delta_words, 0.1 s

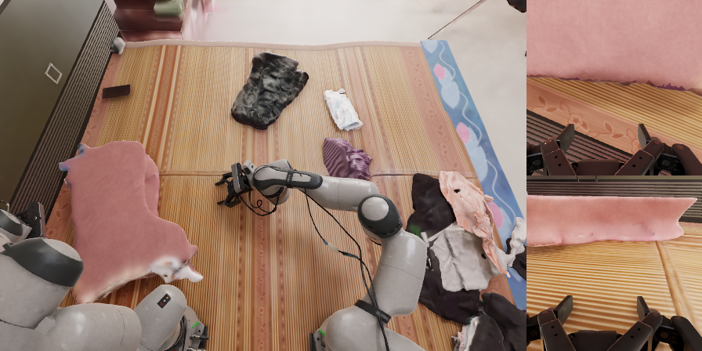R -187 1101 447, -89 43 -16, -18 0 98, 89. L -756 957 210, -4 100 0, 39 2 -92, 89. Camera 1134, 1 90 44, 100 -2 0

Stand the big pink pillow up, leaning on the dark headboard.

R right 3 up 2 near 9 ccw 2 tipleft 1 L left 15 down 43 away 2 ccw 1 tipright 2
